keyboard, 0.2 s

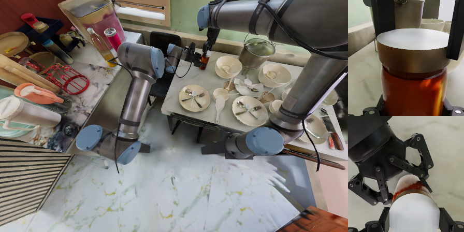R 248 508 733, 1 100 1, 66 -2 76, 62. L 255 591 733, 95 28 -11, -12 0 -99, 63. Camera 648, -1 92 38, 100 1 0

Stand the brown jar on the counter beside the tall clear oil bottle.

R> f2 e7 x13 L> x15
